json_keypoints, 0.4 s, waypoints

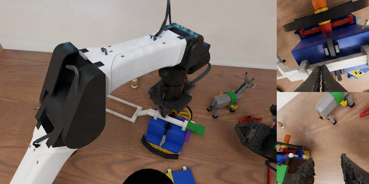R 281 -280 133, 76 23 -61, -9 -89 -45, 35. L 323 -59 131, 1 1 -100, -61 -79 -1, 0. Camera -25 2 567, 70 4 -71, 9 -100 3
{"right": {"points": [189.3, -306.8, 205.9, 283.4, -255.0, 145.8, 278.2, -304.2, 120.8]}, "left": {"points": [321.3, -60.1, 250.5, 316.5, -67.2, 130.4, 328.7, -51.3, 130.6]}}

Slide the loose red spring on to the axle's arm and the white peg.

{"right": {"points": [226.4, -390.2, 184.5, 320.5, -337.4, 124.3, 333.0, -394.4, 122.1]}, "left": {"points": [319.3, -59.5, 234.4, 309.3, -63.6, 114.4, 321.3, -47.5, 114.6]}}
